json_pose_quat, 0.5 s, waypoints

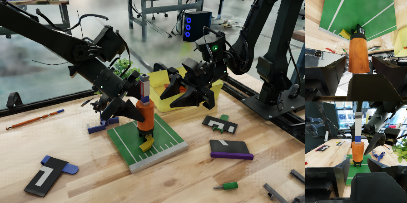R 50 -99 116, -9 96 -27, 100 9 0, 42. L 45 -26 108, -51 -60 -62, 76 -65 0, 63. Camera -391 168 452, 75 -37 -55, -45 -89 0
{"right": {"position": [0.050, -0.099, 0.116], "rotation": [0.444, -0.539, -0.589, -0.407], "gripper": 0.042}, "left": {"position": [0.045, -0.026, 0.108], "rotation": [0.184, 0.818, 0.375, -0.396], "gripper": 0.063}}

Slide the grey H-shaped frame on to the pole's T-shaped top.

{"right": {"position": [-0.030, -0.090, 0.088], "rotation": [0.414, -0.437, -0.731, -0.320]}, "left": {"position": [0.064, -0.005, 0.128], "rotation": [0.184, 0.818, 0.374, -0.396], "gripper": 0.064}}
